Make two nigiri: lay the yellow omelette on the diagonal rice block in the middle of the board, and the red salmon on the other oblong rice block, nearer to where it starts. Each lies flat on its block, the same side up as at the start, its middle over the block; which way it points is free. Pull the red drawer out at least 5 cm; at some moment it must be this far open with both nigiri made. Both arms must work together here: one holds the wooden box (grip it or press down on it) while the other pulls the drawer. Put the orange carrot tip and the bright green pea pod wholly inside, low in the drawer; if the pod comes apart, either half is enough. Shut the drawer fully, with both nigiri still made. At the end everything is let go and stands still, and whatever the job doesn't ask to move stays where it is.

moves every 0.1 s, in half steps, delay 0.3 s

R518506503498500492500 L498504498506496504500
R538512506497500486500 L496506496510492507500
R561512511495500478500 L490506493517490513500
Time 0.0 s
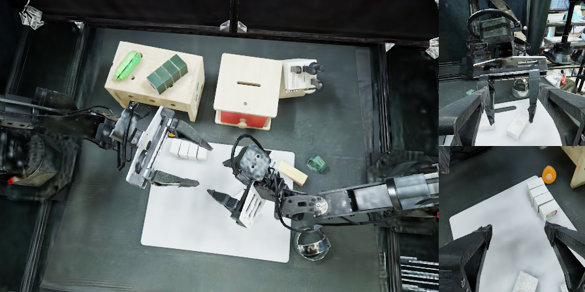C575 R499648271424558529548521585062 L497626275594495465465493407062

R571508518491502476500 L487504487519490515500
R567508518489504479500 L489500487517490513500
R571510520489506477500 L489504487517492515500
R577514520489506475500 L487508489517492519500
R575514520489506475500 L487504487517492519500
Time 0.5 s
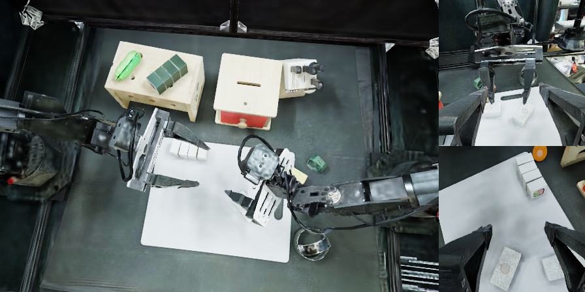C575 R512653272435571526549513586062 L496630275596509473473500404062

R575516518489506475500 L489500487513494519500
R577516518490506472500 L493494486511496519500
R575516518491506474500 L495490488511498519500
R575520518490504472500 L495492486511498521500
R575522518490504472500 L495492484509500524500
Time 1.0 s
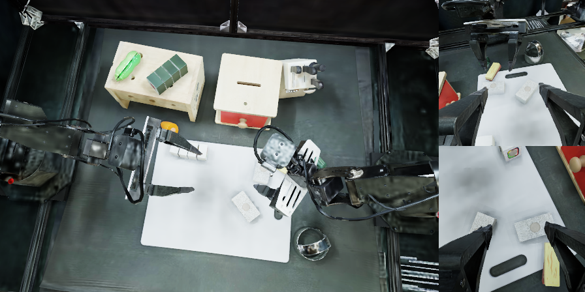C575 R528658275453585523552506585062 L492635274594530482479507403062

R565520516493504474500 L495490482505500522500
R549526513495504482500 L495488484505502524500
R534532508495504490500 L497488484505504524500
R524530507498502494500 L497488484505504520500
R512530507 L499488484501506518500
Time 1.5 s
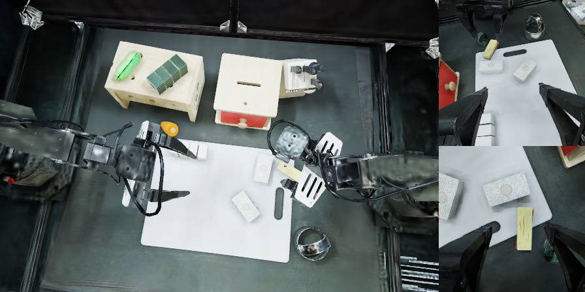C575 R544663278471594519553499585062 L490638272585551486479509403062

R504528506 L499490484501506518500
R500526506 L501492488499504516500
R500522506 L503492488499504514500
R500516506 L505488490500504508500
R500510506 L503490490499506514500
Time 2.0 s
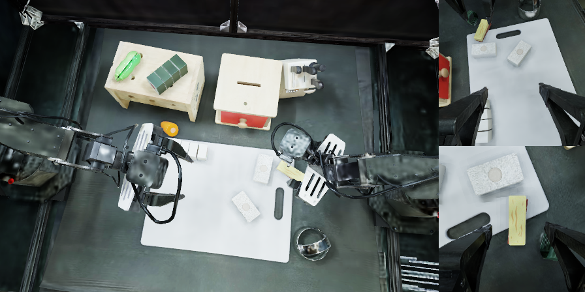C575 R547669279474595518553498585062 L487640271574565485475507403062

R500506506 L499492488497508522500
R500504506 L502492492497506518500
R498502504 L504490496497504512500
R500502506 L506488496497504510500
R500502506 L508488496498504506500
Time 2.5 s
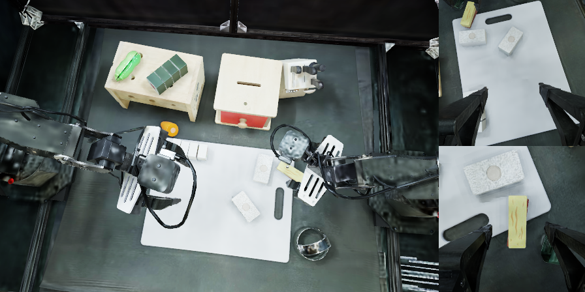C575 R547671279474595518552498585062 L485641269562576481470501405062

R500502506 L510486497
R500502506 L510484499
R500502504 L510482497
R500502504 L512482499
R498502504 L512482499
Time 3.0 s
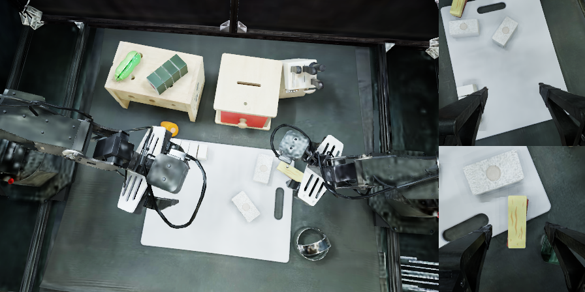C575 R547671279474595518553498585062 L485642268557580479469498405062

R498502504 L512482499
R498502504 L510484499
L510484499
L510484499
L512484499
L512484499
L510484499
L512482499500500494500
L510482499
L510482499
L510484499
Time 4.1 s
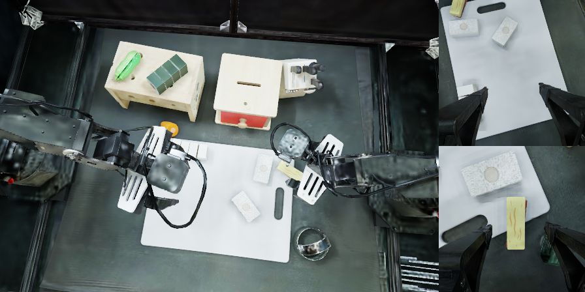C575 R547671279474595518554498584062 L485642268557580479469498405062

L510484499
L510482499
L510484499
L510484499
L510484499
L510484499
L510484499
L510484499
R500512500500500498494 L506482502504506496500
R498524498500502500494 L504482506506510498500
R500532498500500500489 L499480514512518503500
R498532496500498500489 L493476520516524505500
R500520496500498500489 L489476525518530507500
R500510496500498500489 L487476527521532509500
R500504496500498500489 L487474527521532511500
R500502496500500500489 L487476527521534511500
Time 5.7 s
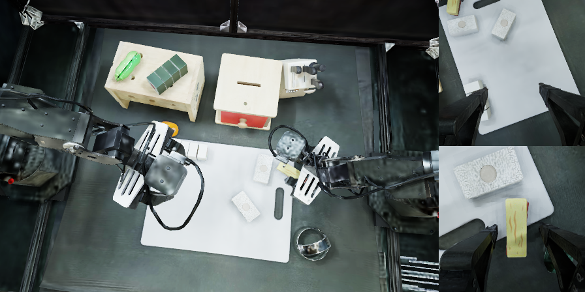C575 R547676280474595518554498584045 L482641272549585480454505411062

R500500496500500500489 L486480529523534511500
R502500496500498498489 L486478529523534511500
R502500496500498500489 L486478529523534511500
R500500496500498500489 L486478529523534511500
R500500496500498500494 L486478531523534511500
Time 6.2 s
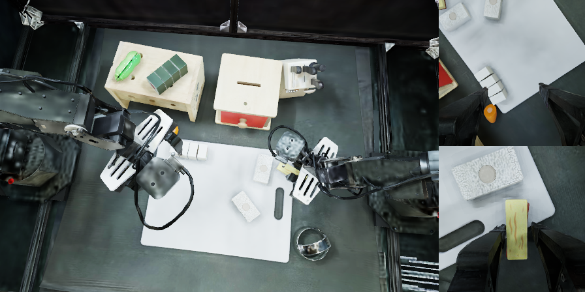C575 R547677280474595519555499583024 L477639278534592484432513428062

R500500496500498500494 L486478531523534511500
R500478494500498500494 L486478531523534511500
R500458494500498498504 L486480529523534511500
R477442481500504500500 L486480529523532511500
R452434469500510504500 L486478529523534511500
